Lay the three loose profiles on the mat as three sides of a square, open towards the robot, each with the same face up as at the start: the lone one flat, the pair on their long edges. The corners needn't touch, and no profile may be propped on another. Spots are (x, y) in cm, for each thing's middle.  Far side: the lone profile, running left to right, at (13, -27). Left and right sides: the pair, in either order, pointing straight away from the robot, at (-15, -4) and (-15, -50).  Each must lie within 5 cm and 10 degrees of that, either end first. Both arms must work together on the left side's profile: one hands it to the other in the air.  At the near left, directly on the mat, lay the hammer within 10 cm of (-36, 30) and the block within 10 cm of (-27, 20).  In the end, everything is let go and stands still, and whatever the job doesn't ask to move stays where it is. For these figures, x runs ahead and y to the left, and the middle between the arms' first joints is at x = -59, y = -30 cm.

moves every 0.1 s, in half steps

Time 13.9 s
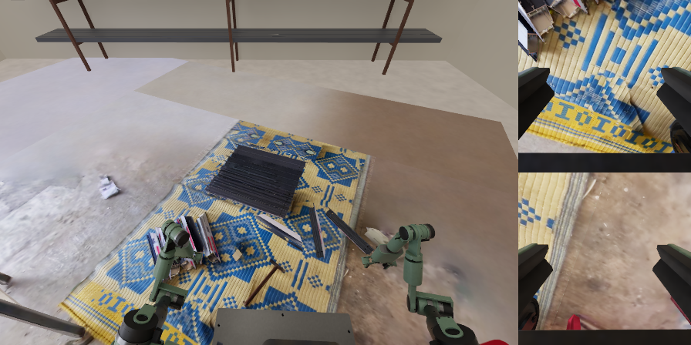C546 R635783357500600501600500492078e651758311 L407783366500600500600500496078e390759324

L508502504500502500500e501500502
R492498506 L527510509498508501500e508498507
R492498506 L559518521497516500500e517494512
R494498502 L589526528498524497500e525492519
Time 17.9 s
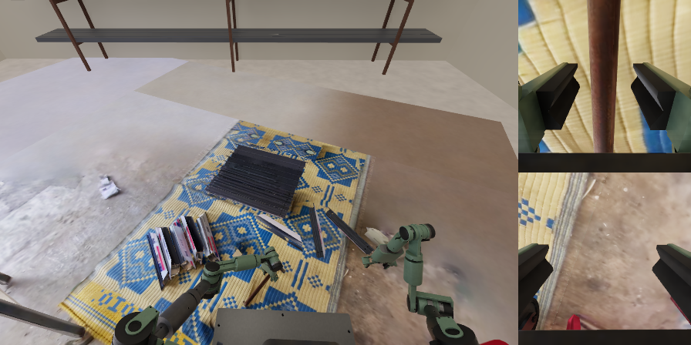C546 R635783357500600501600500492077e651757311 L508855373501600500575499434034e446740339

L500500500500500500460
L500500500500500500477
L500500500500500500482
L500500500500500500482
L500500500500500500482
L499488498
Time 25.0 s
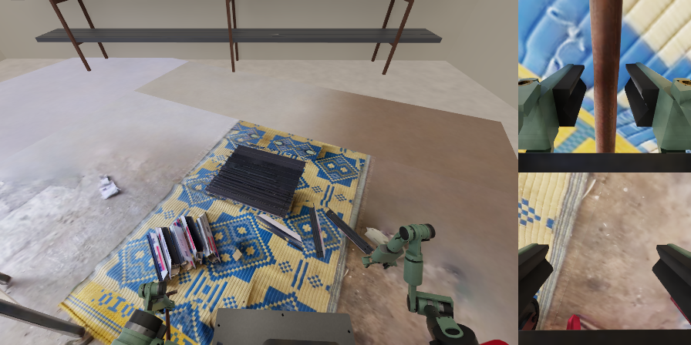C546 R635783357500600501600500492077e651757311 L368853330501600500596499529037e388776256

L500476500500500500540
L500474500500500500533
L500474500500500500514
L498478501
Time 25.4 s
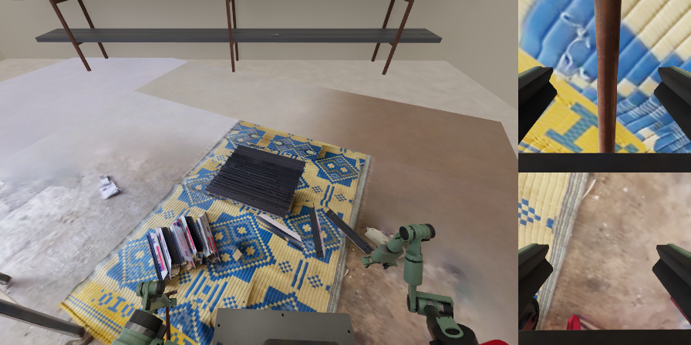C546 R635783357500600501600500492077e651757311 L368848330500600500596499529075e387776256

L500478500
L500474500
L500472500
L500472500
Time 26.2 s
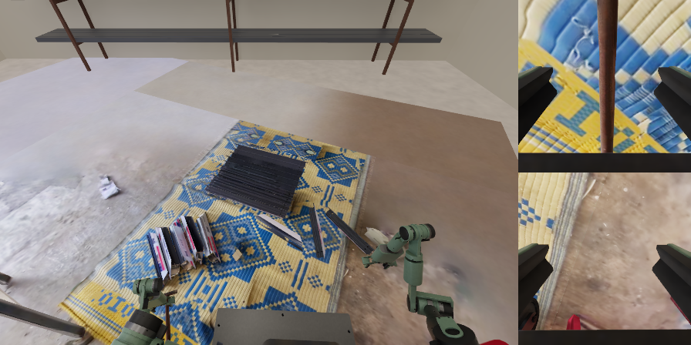C546 R635783357500600501600500492077e651757311 L368840330500600500596499529075e385776258

hold
L515504513500504497500e501502512
L555514546501516492500e507504535
L607522584502530486500e514508568
L654524617504544482500e522506599
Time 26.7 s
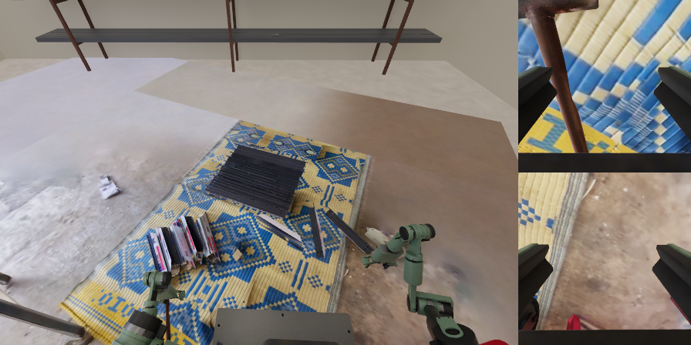C546 R635783357500600501600500492077e651757311 L384844342508600500599492513075e388776269

L689520633505556481500e530502623
L713508637504564482500e540490645
L716496632505568486500e547476658
L702486620505568494500e553460658
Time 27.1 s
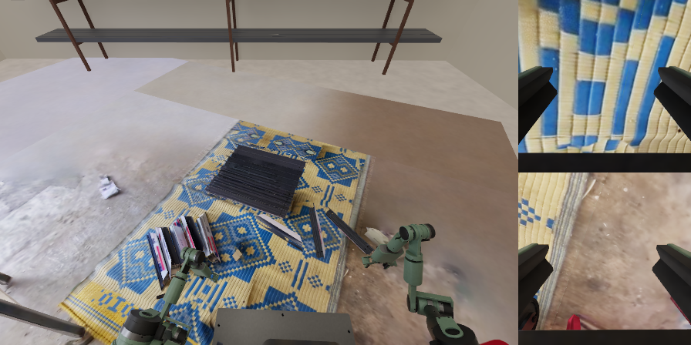C546 R635783357500600501600500492077e651757311 L423846366519598497594481471075e395774294

L679474613507564500500e558444659
L641466603508556504500e559432646
L606462603508550511500e559420636
L571456600509540516500e556414620
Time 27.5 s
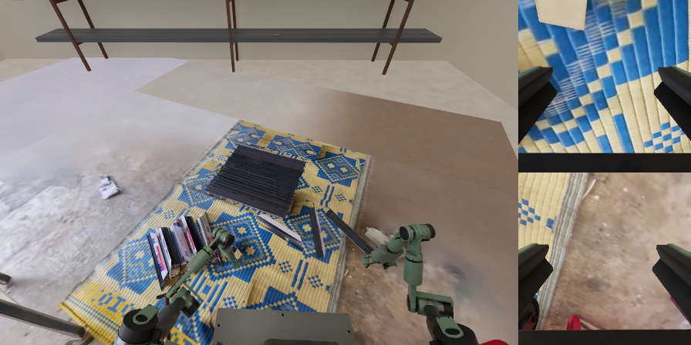C546 R635783357500600501600500492077e651757311 L456839390512599495571488430075e408759327

L541454594509532516500e548418596
L521456584510522513500e540428573
L511462567508514511500e529444551
L503474540505508506500e517466529
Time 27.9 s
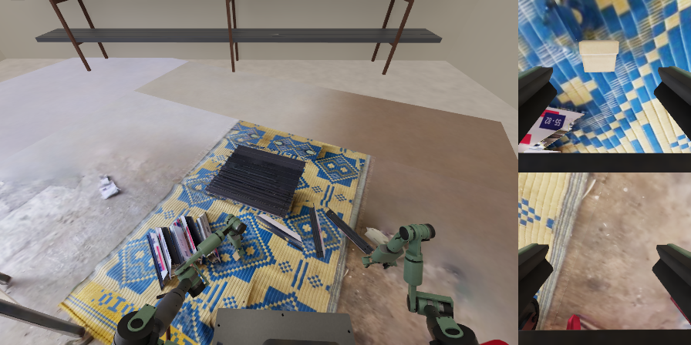C546 R635783357500600501600500492077e651757311 L460831406502600499560498420075e416745342

L501490514e504488509
L502498503
hold
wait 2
L500512500
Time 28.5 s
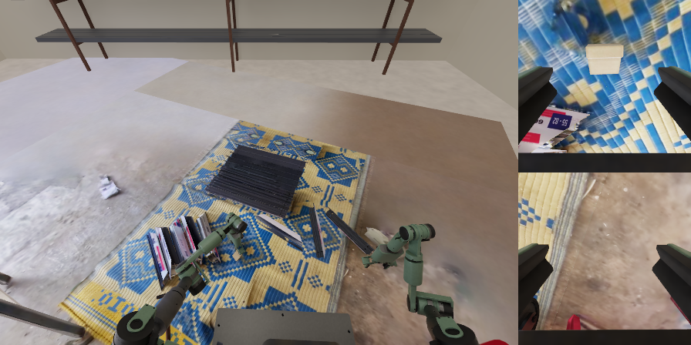C546 R635783357500600501600500492077e651757311 L460831407501600500559499419075e417744343

L500524500
L500526500
L500528500
L500528500
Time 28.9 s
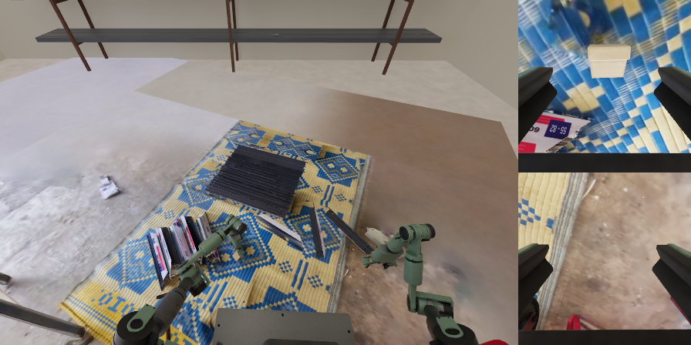C546 R635783357500600501600500492077e651757311 L459837407501600500560499420075e418744343

L502528499
L503528500
L501526502
L500526500
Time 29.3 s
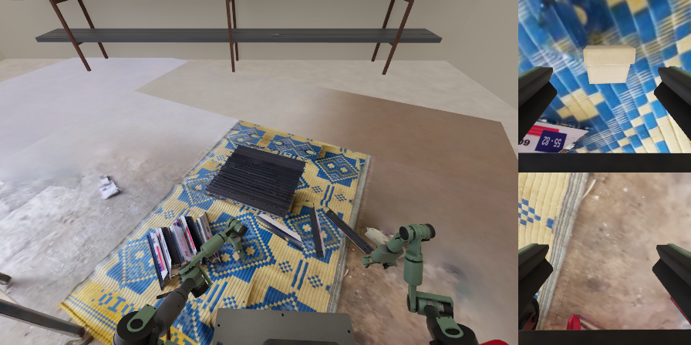C546 R635783357500600501600500492077e651757311 L459843407501600500560499420075e420745342

L502528499
L502526499
L502526499
L501526502
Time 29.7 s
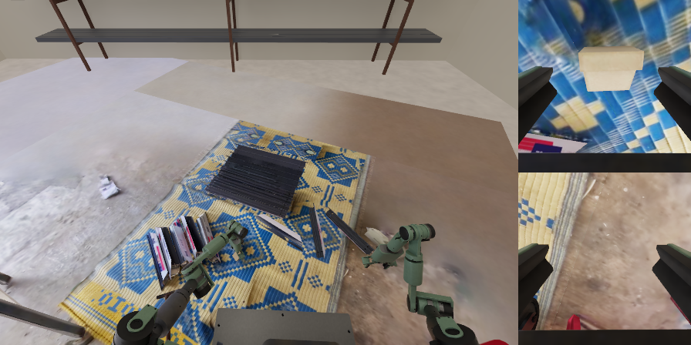C546 R635783357500600501600500492077e651757311 L459849407501600500560499420075e424745341

L503528500
L503528500500498500500
L502526499
L503512500500500500460
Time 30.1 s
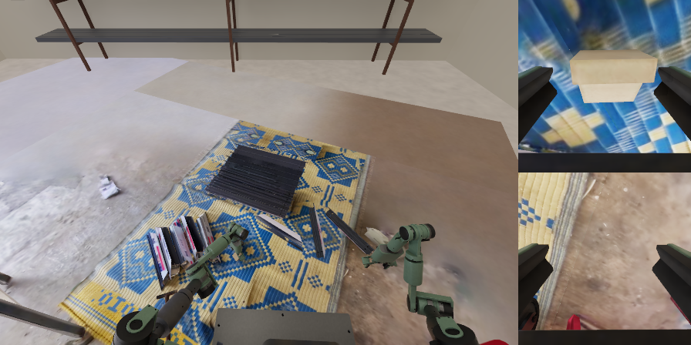C546 R635783357500600501600500492077e651757311 L459854407501600500560499420070e428744341

L501502502500500500460
L501500502500500500460
L502500499500500500460
L500500500500500500460
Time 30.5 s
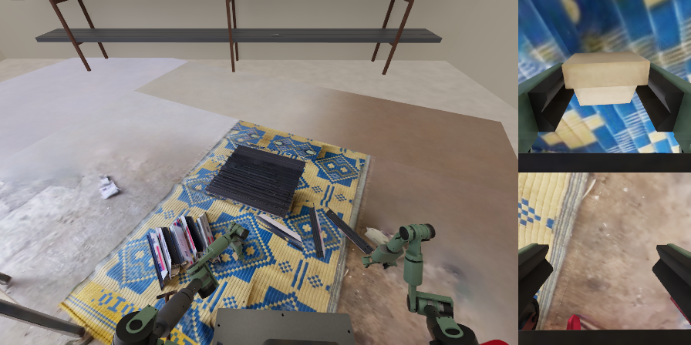C546 R635783357500600501600500492077e651757311 L460854408501600500560499420049e428744342

L498500501500500500460
L500486500
L499476498
L497476500
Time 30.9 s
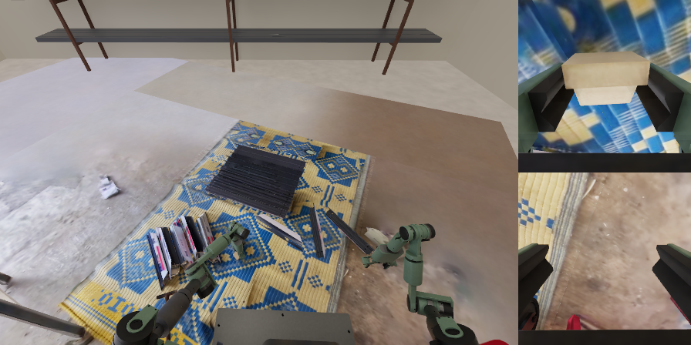C546 R635783357500600501600500492077e651757311 L461851407502600500560499420049e426745341

L498474501
L500472500
L499474498
L497476500
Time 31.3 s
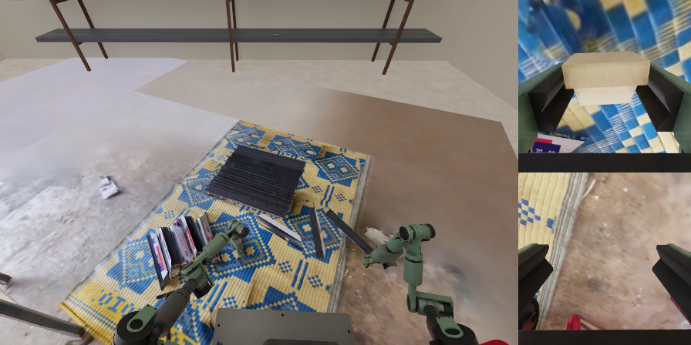C546 R635783357500600501600500492077e651757311 L461845407501600500560499420049e423745342

L497474500
L500472500
L500474500
L498474501
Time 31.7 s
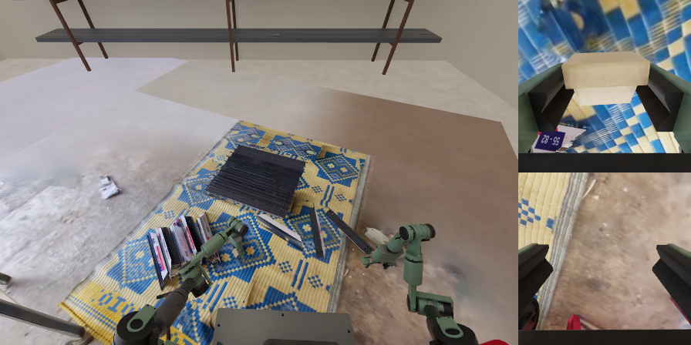C546 R635783357500600501600500492077e651757311 L461840407501600500560499420049e420745342

L498474501
L500486500
hold
hold
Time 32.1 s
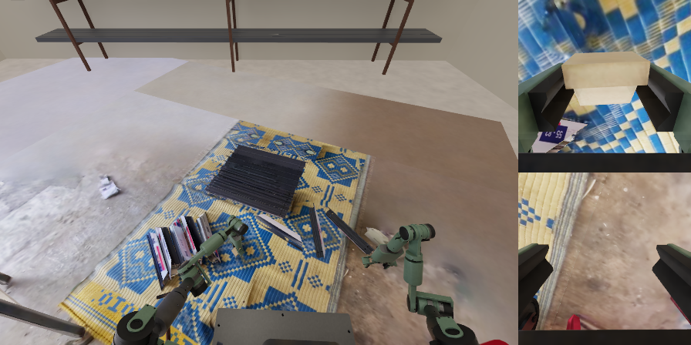C546 R635783357500600501600500492077e651757311 L461837407501600500560499420049e419744342

hold
L500504490500498500490e494510492
L500518467498488497490e485530474
L494534436494476492490e471556449
L482542413493464490490e461576422
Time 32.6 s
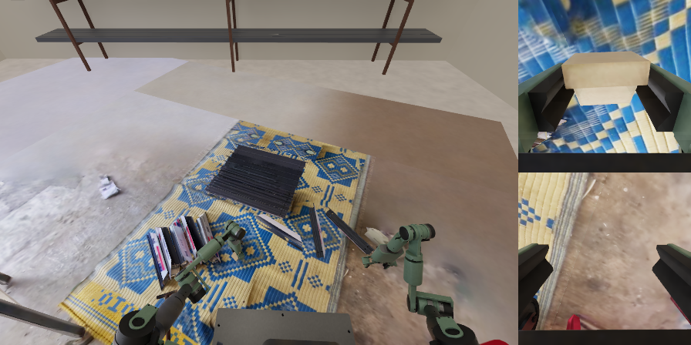C546 R635783357500600501600500492077e651757311 L460841399505600498570495429049e414753334

L461542402493452490490e454586397
L428538399494438492490e448588376
L392534394495428496490e446582360
L354526395494420502490e447568352
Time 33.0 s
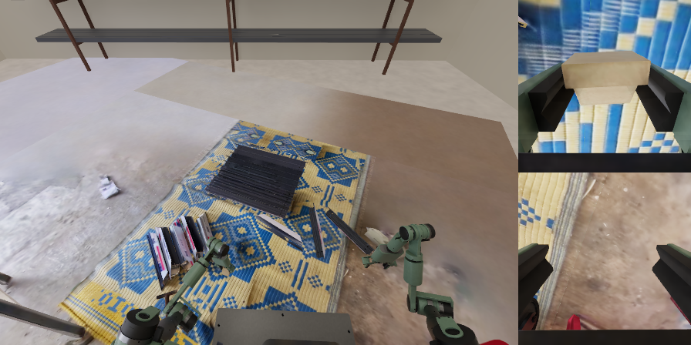C546 R635783357500600501600500492077e651757311 L441848378511599498595489472049e404770309

L330514393496418505490e452552351
L318506387497420510490e455536355
L326498391497428515490e466522375
L363494413498446514490e478510409
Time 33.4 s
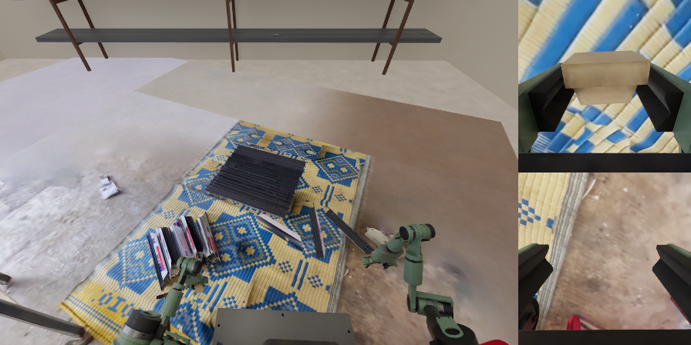C546 R635783357500600501600500492077e651757311 L405848356503600501596497528049e395777282

L415496441499468508490e486504442
L468500474498490504490e494500479
L495500494
hold
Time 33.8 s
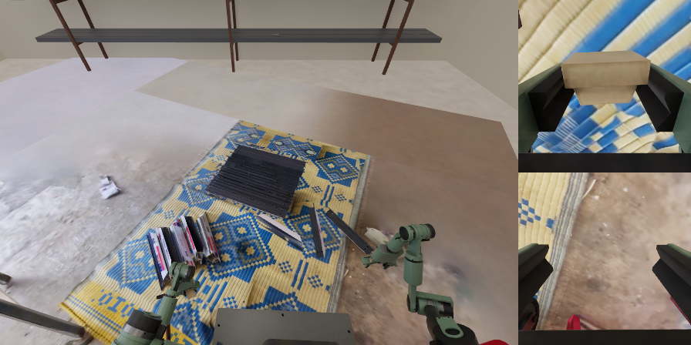C546 R635783357500600501600500492077e651757311 L397848351500600500593500537049e394778276

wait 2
L500514500
L500526500
L500526500
L500524500
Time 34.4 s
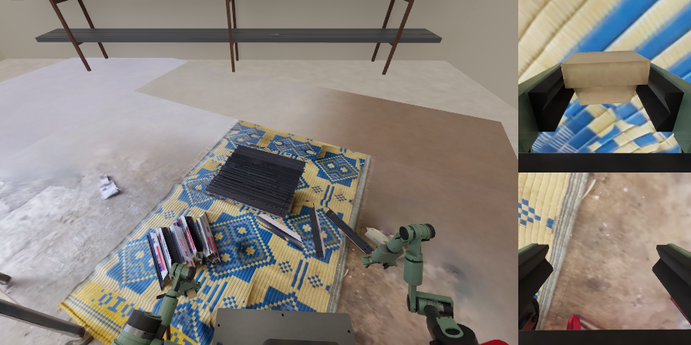C546 R635783357500600501600500492077e651757311 L398851352500600501593500537049e394778275

L500518500
L500508500500500500514
L500502500500500500514
L500500500500500500513
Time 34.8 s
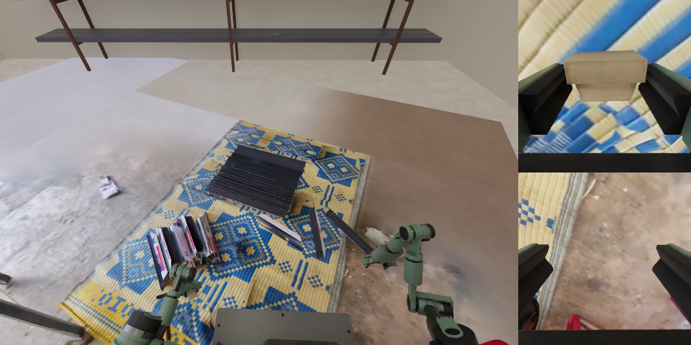C546 R635783357500600501600500492077e651757311 L398854352500600501593500537055e394778275

L499500498500500500507
hold
hold
hold
L500488500500500500515
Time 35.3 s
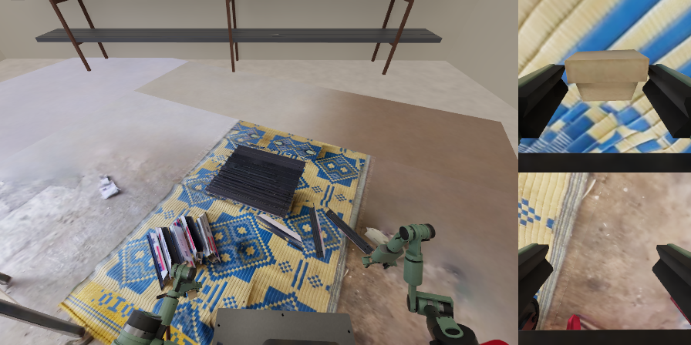C546 R635783357500600501600500492077e651757311 L398853352500600500593500537063e394778275

L500476500500500500515
L500472500500500500511
L500472500
L501472502
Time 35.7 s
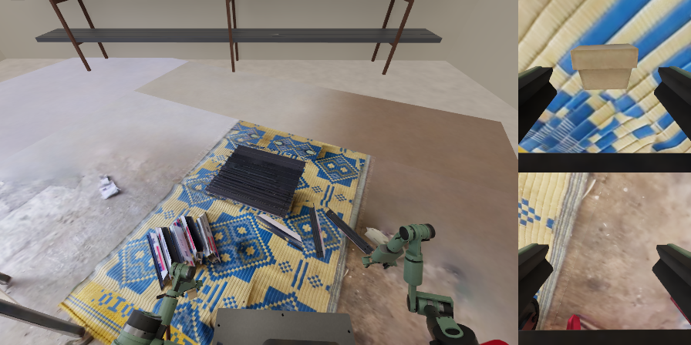C546 R635783357500600501600500492077e651757311 L398848351500600500593500537075e394778275

L500472500e486496505
L500472500e486496505
L500480500
L500492500
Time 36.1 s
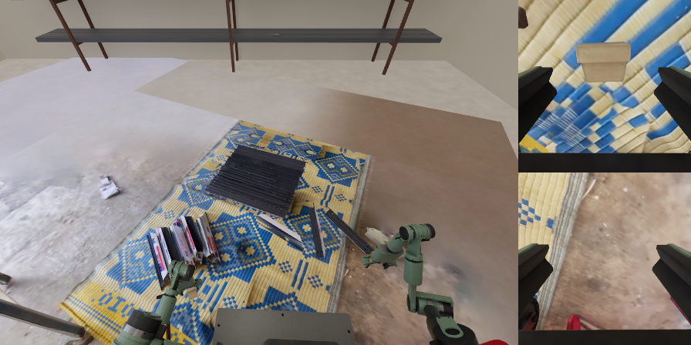C546 R635783357500600501600500492077e651757311 L398843351500600500593500537075e393777277

hold
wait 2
R496504505e498500501
R489510518502500499500e495500504
R476520538505500496500e492500506
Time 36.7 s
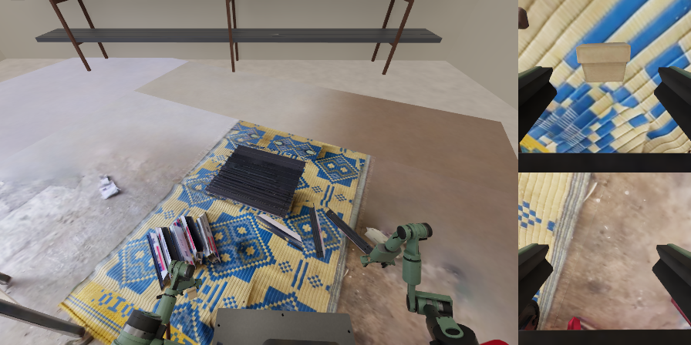C546 R633784360501600502600499493077e650757311 L398843351500600500593500537075e393777277

R464530555509498496500e487500510
R452538569511498494500e484500512
R442546579512498493500e483496518
R433556586514498492500e482496519
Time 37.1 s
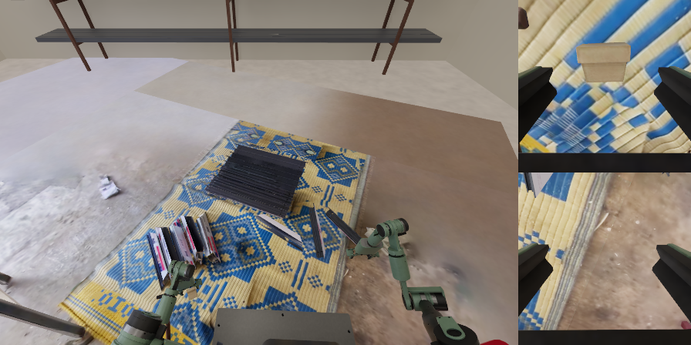C546 R622794376506599511600495493077e647757314 L398843351500600500593500537075e393777277

R428564587517498492500e479496521
R425568587518498494500e480494520
R425572590520498493500e478492524
R428576587521496491500e478490524
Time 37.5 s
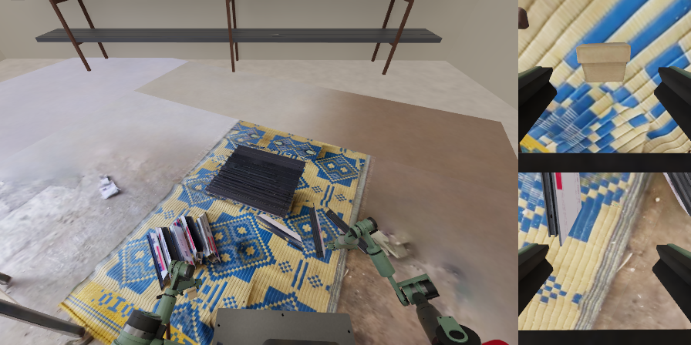C546 R607809395511596525599490493077e643756318 L398843351500600500593500537075e393777277

R435576580522494493500e481490522
R443572576522494493500e481490522
R452570572522496493500e483488523
R461560567522494496500e486486521
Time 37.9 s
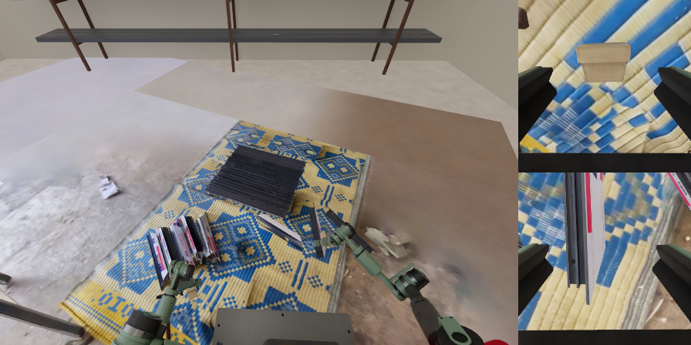C546 R595825411514590541599487494077e639754323 L398843351500600500593500537075e393777277

R470552563520494497500e489488518
R478542557519494498500e489488518
R484534548516494498500e492488516
R490526540514494499500e492490513
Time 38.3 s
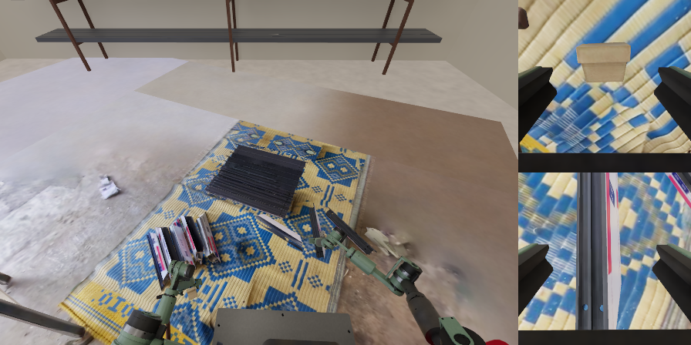C546 R591834422514584553599486496077e637751327 L398843351500600500593500537075e393777277

R495516529512496499500e496494508
R499508516e496496505
R499502506e497498502
hold
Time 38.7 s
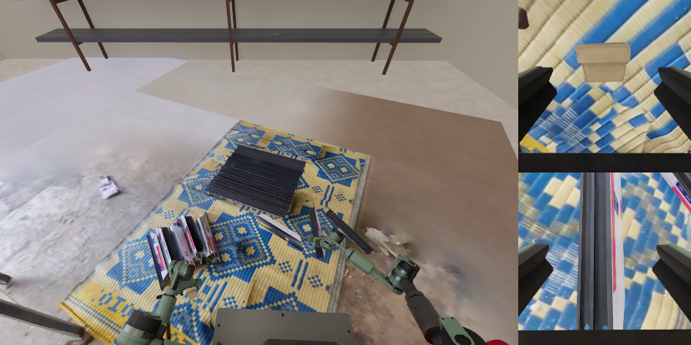C546 R591836425514581556599486497077e636751328 L398843351500600500593500537075e393777277

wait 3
R500512500
R500526500
R500528500500498500500
R500528500
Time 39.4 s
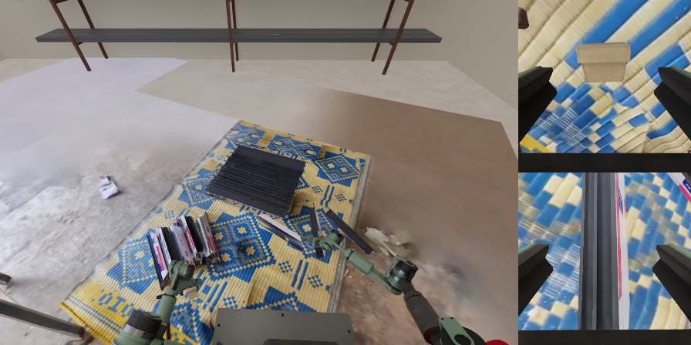C546 R590839427513581557599486497077e635751327 L398843351500600500593500537075e393777277

R502522499e488516487
R502522499e486516485
R502526499
R503528498
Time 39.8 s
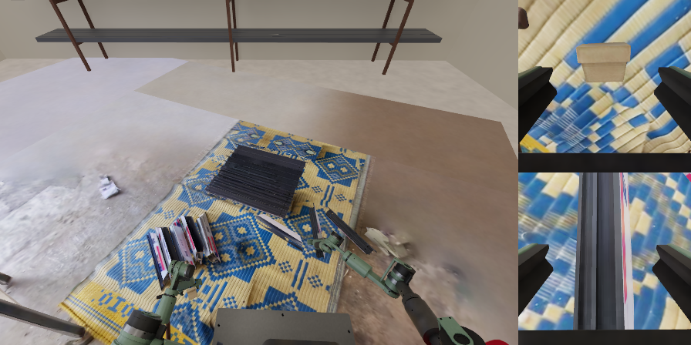C546 R591844426513581557599486497077e633754325 L398843351500600500593500537075e393777277

R504528499
R504526499
R506524501
R510524500
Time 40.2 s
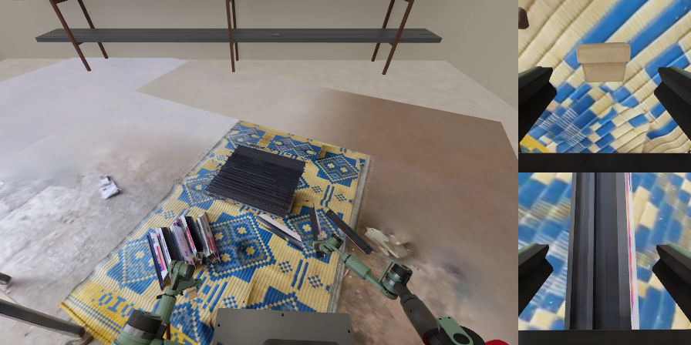C546 R592850427513581557599486497077e631755324 L398843351500600500593500537075e393777277

R507514500500500500460
R502504499500500500460
R500502500500500500460
R500500500500500500460
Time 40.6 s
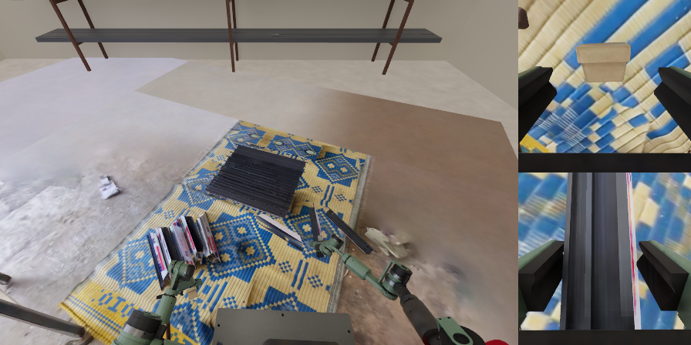C546 R593851427513581557599486497057e630755324 L398843351500600500593500537075e393777277

R500500500500500500460
R502500499500500500460
R500488497504498499490
R500476497507498500490
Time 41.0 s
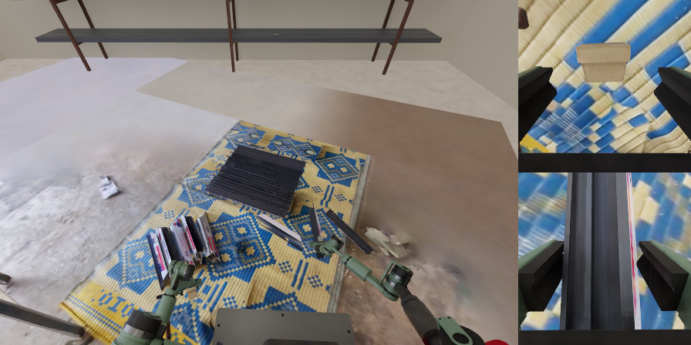C546 R593851426513581558599486498057e631756323 L398843351500600500593500537075e393777277

R500472497507498500490
R502472499509500498490
R502472499510500500490
R502472499510498500490
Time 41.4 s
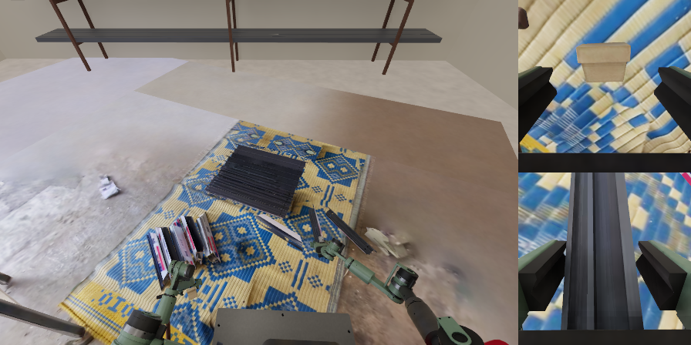C546 R593845424513576563599485498056e637757321 L398843351500600500593500537075e393777277

R502474499507498500490
R502474499507498500490
R500472497510500500490
R500472497510500500490
